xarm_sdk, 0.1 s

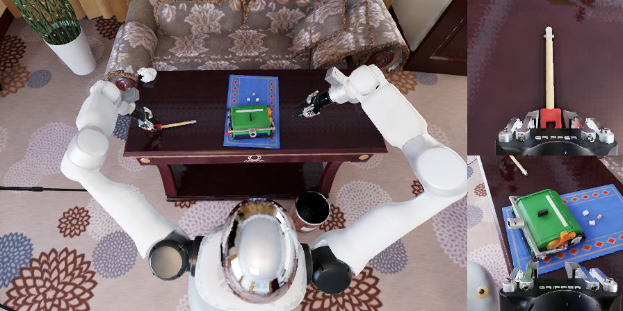R 577 -173 181, 17 55 -82, 96 -29 0, 42. L 580 417 13, 12 -46 -88, -97 -25 0, 38. Camera -84 43 1054, 46 2 -89, 6 -100 1
right.set_servo_cartesian([576.6, -172.9, 180.8, 179.8, -35.1, 73.2])
right.set_gripper_position(345)
left.set_servo_cartesian([579.8, 417.4, 12.7, 179.8, -28.2, -75.4])
left.set_gripper_position(318)

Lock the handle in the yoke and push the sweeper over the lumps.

right.set_servo_cartesian([576.6, -173.0, 180.7, 179.6, -35.2, 73.3])
right.set_gripper_position(349)
left.set_servo_cartesian([579.8, 423.1, 12.5, 180.0, -29.4, -74.9])
left.set_gripper_position(0)
